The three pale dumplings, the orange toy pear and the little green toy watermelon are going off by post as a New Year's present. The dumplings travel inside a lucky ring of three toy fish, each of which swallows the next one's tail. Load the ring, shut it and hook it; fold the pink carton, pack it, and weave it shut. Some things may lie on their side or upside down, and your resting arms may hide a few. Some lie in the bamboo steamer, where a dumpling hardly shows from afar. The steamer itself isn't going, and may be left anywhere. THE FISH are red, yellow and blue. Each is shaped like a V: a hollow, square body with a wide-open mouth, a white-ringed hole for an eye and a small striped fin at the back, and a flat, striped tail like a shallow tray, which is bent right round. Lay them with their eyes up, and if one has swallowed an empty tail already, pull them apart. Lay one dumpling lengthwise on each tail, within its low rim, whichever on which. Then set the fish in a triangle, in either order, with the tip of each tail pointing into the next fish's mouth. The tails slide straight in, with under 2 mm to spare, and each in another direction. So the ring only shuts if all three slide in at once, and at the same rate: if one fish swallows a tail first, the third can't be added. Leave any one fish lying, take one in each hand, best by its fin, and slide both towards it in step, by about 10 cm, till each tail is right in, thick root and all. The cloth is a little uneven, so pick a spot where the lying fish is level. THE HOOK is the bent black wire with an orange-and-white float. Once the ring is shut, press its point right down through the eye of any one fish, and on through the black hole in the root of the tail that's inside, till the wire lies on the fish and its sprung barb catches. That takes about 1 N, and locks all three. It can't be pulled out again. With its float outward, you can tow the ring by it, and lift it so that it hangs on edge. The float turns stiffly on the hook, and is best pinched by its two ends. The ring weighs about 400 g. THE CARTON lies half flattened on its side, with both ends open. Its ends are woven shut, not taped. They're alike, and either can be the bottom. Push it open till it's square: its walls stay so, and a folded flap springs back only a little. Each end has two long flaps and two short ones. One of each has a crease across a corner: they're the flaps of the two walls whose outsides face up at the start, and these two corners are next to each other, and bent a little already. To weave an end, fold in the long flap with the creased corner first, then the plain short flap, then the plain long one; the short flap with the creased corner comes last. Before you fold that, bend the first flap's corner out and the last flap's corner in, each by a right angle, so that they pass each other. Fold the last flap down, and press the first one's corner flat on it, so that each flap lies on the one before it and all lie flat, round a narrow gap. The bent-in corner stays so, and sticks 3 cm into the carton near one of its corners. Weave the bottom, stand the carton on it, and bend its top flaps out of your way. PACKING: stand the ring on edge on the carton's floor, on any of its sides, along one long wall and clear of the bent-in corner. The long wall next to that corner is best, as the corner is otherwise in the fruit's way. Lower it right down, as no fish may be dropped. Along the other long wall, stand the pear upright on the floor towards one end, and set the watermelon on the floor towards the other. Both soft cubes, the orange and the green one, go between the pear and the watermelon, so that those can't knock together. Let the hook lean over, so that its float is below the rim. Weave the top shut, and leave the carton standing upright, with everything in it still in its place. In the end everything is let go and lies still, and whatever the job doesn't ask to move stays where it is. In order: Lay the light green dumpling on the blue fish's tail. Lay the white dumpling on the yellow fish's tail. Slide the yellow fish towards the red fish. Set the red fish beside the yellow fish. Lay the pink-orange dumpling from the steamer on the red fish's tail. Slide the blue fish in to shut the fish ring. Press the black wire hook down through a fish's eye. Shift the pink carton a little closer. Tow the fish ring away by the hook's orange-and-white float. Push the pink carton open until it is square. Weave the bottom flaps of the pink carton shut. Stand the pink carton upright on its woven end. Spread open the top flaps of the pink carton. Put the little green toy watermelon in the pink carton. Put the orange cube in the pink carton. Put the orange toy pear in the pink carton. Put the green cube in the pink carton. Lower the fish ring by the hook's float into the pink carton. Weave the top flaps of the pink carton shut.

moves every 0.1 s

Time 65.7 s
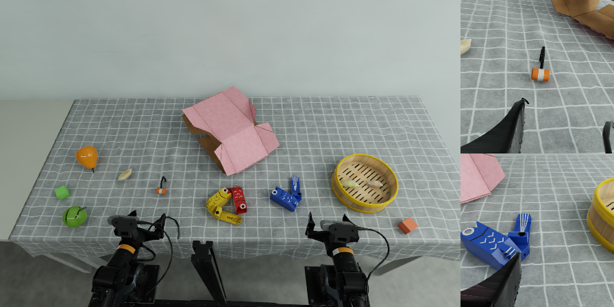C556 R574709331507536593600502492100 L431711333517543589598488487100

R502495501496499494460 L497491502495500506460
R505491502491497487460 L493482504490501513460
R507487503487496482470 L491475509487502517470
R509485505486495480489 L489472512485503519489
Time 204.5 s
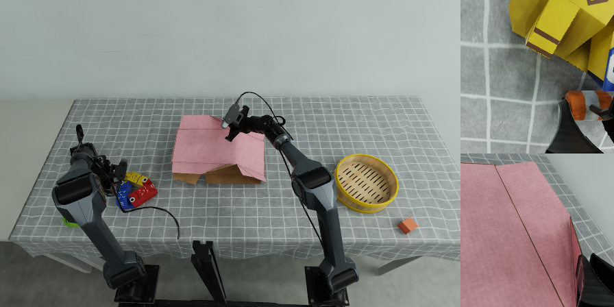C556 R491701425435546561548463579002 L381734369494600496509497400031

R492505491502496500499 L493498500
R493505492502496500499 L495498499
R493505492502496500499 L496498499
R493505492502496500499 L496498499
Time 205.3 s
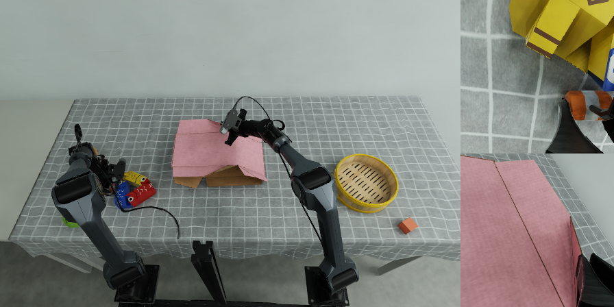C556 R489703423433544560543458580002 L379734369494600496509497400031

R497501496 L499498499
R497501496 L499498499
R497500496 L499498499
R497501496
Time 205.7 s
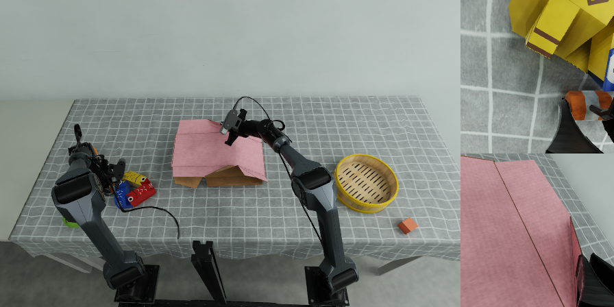C556 R489703423433544560543458580002 L379734369494600496509497400031

R497501497
R497500497
R497501497
R497501497
R497500497
R497500497
R497501497498499501529 L501501500
R497501497498499501529 L501502500
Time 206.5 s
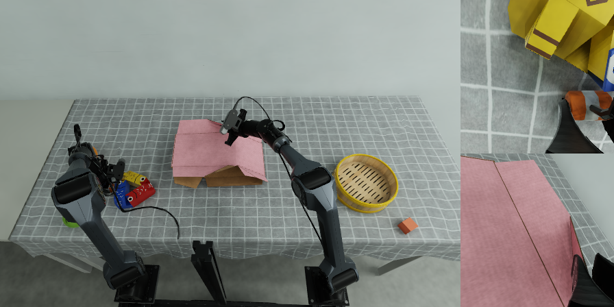C556 R489703423433544560544458580018 L379734369494600496509497400031

R507494488498499501520 L501502500501500500519
R518488480497499501500 L501502500501500500519
R526482474 L501502500500500500516
R521484482 L503502499
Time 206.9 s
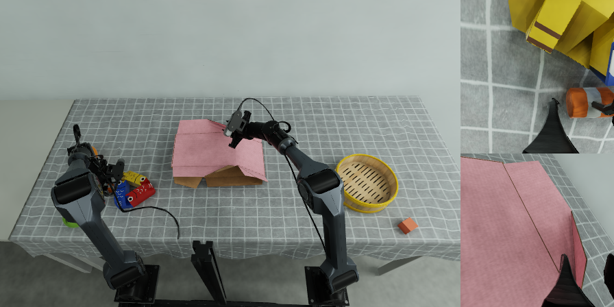C556 R494700417433545559543459580029 L378734369493600497509497400049

R517488487493500504500 L503487500502500500500
R513493488487500506500 L504472500504500501500
R511497488485501507500 L504466500505500502500
R511499489483501505500 L507458503506498501500
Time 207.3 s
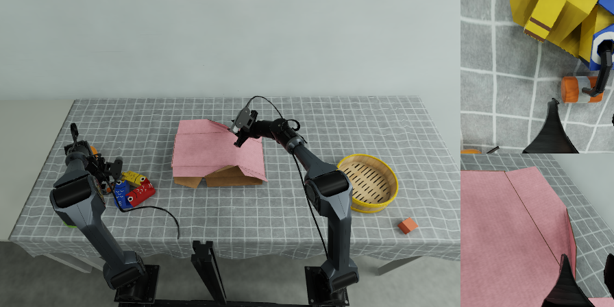C556 R498696414431547556547471583029 L378728369491600500509500400049

R511501490481502505500 L509455505507496501500
R510501492483502504500 L510461505506495500500
R512499493482503503500 L519471509506488496500
R515499494481504503500 L527479514506482492500
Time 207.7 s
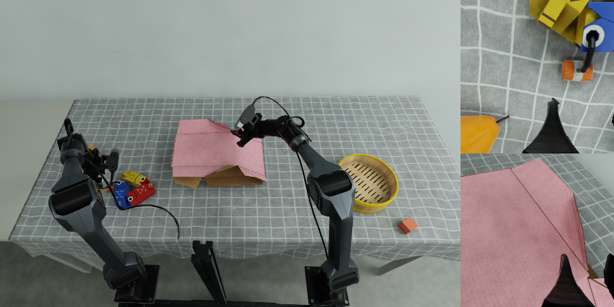C556 R502698411431554548551489585029 L379718370491599504516505401049

R519501493478507502500 L535485518506477489500
R522503493478509501500 L538487520507476489500
R524505494478511499471 L538488520506476488500
R525504495479511498471 L538488521506476488500
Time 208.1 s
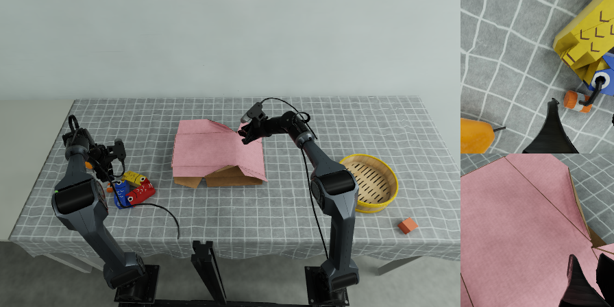C556 R508699409435563542560510579008 L388716376499600507540507409049

R526505495479512498484 L538488521506475488500
R526507495479513498500 L538489521506475488500
R527510495479514497500 L538489520506475487460
R527511496480514496500 L537488521506476488460
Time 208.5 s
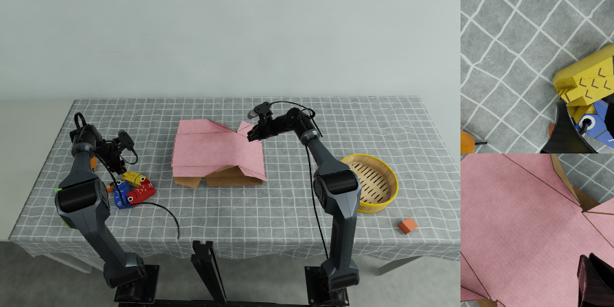C556 R516702407442574534571526566000 L398715380507599511564504423026

R527514497480515495500 L537488522507476488465
R527518497480515495500 L537488523507476488484
R526524497480515495500 L537490524508475488500
R526529497480515494500 L537493522508475488500
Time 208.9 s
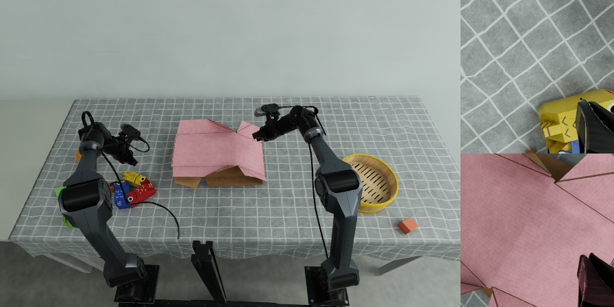C556 R524706405451582527582534546000 L407714386513598517581500442000

R525535498481515493500 L538497521507475488500
R525539498481516493500 L538501520507475488500
R524542497481516493500 L538504519506475488500
R523544496482515492500 L537506518506476488500
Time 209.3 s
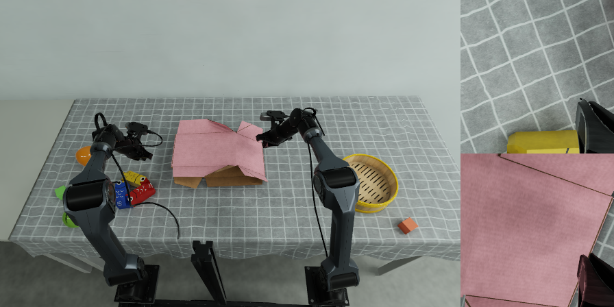C556 R531717404460590518590535525000 L417716392516595526593493465000

R517534496487511494500 L528503513505482491500
R516531495488510494500 L526504512505484491500
R516529494489509494500 L524504511505485492500
R516529493489509494500 L524505511505485492500
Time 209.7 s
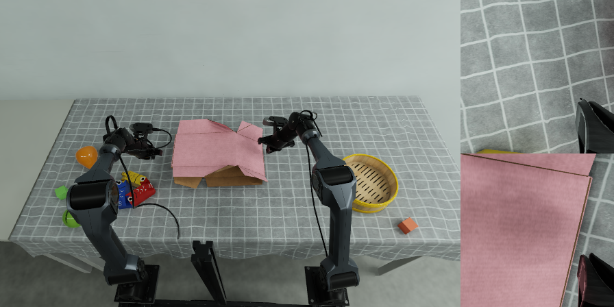C556 R535726404467594513594531511000 L424719395518593532597488481000

R514526493490507495500 L521504509504488493500
R510519494492504497500 L519503508503489493500
R507512495495502498500 L518503506503490494500
R505508496496501499500 L517505506502491494500
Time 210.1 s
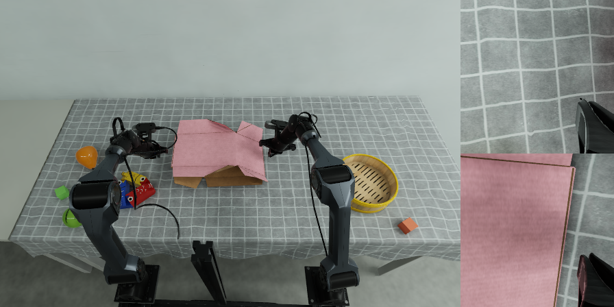C556 R536730403470595509595530505000 L428720397518591537598485490000

R505506496497501499500 L516505505502492494500
R504506496497500499500 L515505505502492494500
R504506496497500499500 L515505504502492495500
R504506496497500499500 L515505504501492495500
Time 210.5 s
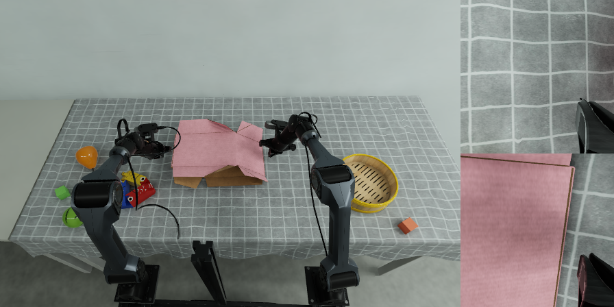C556 R537730403470595509595530505000 L431721399518590539598482497000

R504506496497500499500 L513504503501494496500
R504506496497500499500 L510503501501496497500
R504505497 L507501500501498498500
R503504498 L506501500
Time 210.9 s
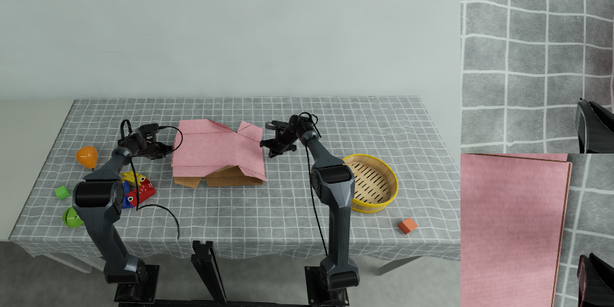C556 R537731402470595508596529504000 L432722399518590540598480500000

R501503499 L506501500
L506500500
L506500500
L507500500
L506500500
L506500500
L507500500
L507500500
L506500500
L506500500
R499505500 L506503500
R498511500 L506505500
R497516499 L507505500
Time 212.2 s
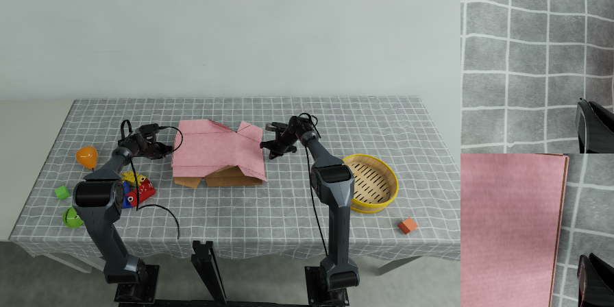C556 R538733401471596506596529503000 L432723399518590540598480500000

R496517499 L507504500
R492512500 L514502500
R489505501 L521501499
R485502501 L526501499
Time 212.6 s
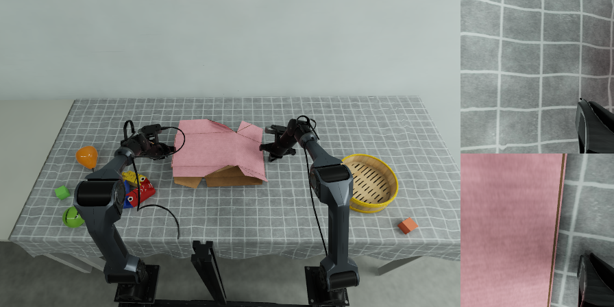C556 R537736401472596506596528503000 L435723399518590540598480500000

R483502500 L527502499
R482502500 L526501499
R482502501 L526501499
R486502501 L519501499
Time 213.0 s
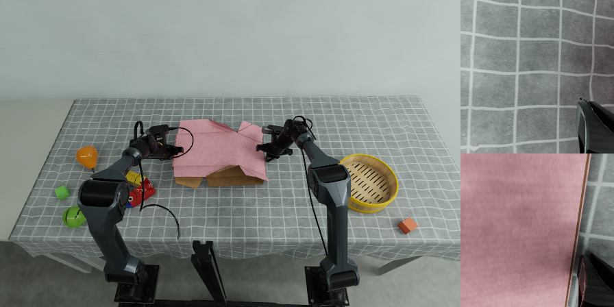C556 R534736401472596506596528503000 L441724399518590540598480500000

R488503501 L512501499
R489503500 L511497499500498500500
R489503500 L514493499500499501500
R489503500 L516490499500499502500
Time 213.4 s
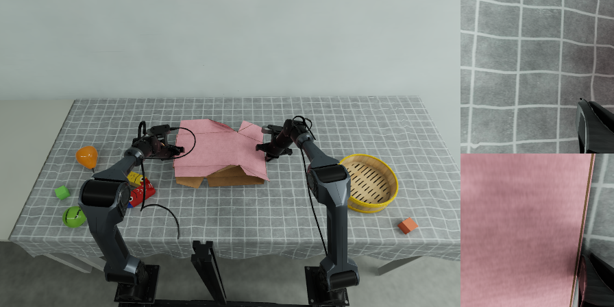C556 R534736401472596506596528502000 L441724399514590540599484502000

R489503500 L518487499500500503500
R489503500 L521485499501500502500
R489503500 L522483499501500502500
R489503500 L523482499501500502500
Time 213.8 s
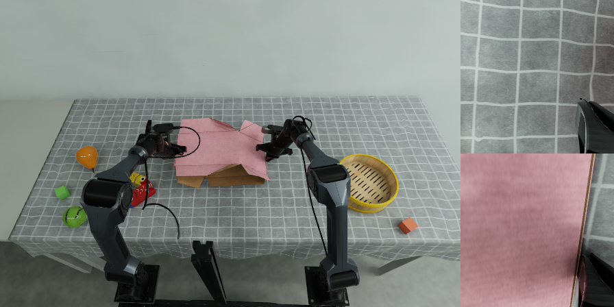C556 R534736401472596506596528503000 L442722399508592539600491502000

R489503500 L524481499502500502500
R490502500506495505500 L525481499502500502500
R491501499511491509500 L525481499502500502500
R492501499515488512500 L526481499502500502500
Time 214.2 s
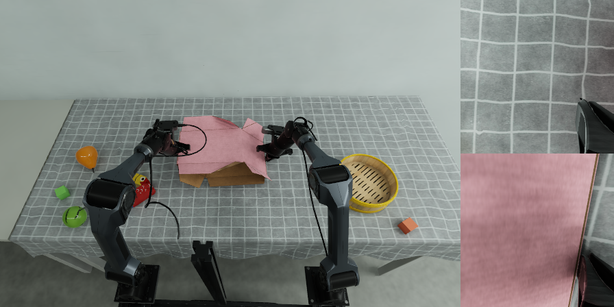C556 R534736402468594512595531510000 L445718399502592539600497502000

R493500499516487513500 L527482499502500502500
R493500498516487513500 L527483499502500501500
R493500497515487512500 L527485499502501501500
R494499495514487511500 L527487499
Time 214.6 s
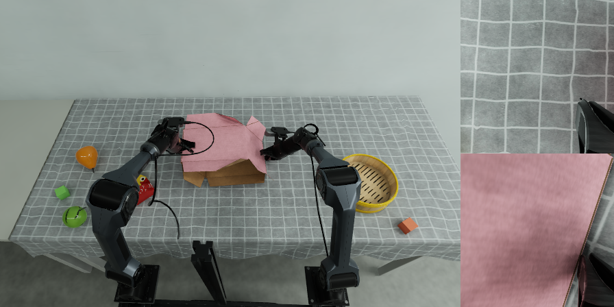C556 R533735403454586524587539529000 L449714399497592540600503502000

R495499494513487511500 L527488500501500499500
R496499493512487511500 L527490500
R498499493512487511500 L527492499
R498498493513487511500 L527493498
